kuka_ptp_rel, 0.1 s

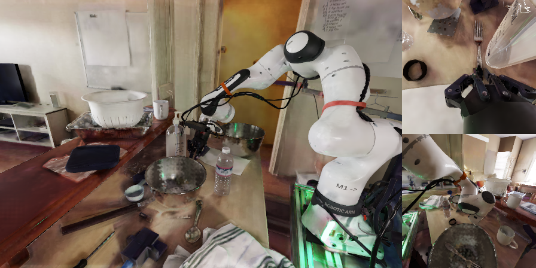R joints -65 39 43 -116 5 141 74, 572 -145 14, 14 48 -87, 96 -29 0, 29. Camera 214 636 505, 35 -86 -38, -92 -39 4

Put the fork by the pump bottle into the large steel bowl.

PTP_REL {A1 -0.44, A2 -0.53, A3 0.30, A4 -0.20, A5 0.12, A6 -0.39, A7 -0.26}
GRIP(0.2)
